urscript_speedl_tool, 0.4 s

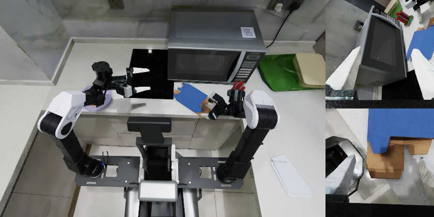R 235 831 470, -53 70 48, 65 -3 76, 97. L -85 595 480, 97 12 19, -1 88 -47, 77. Camera 888, -2 87 49, 100 2 0

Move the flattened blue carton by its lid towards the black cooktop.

speedl(in_tool([-0.026, 0.002, 0.046, 0.01, 0.02, 0.00]), a=5) # right
rq_move(8) # right
speedl(in_tool([0.000, 0.000, 0.000, 0.00, 0.00, 0.00]), a=5) # left
rq_move(60) # left
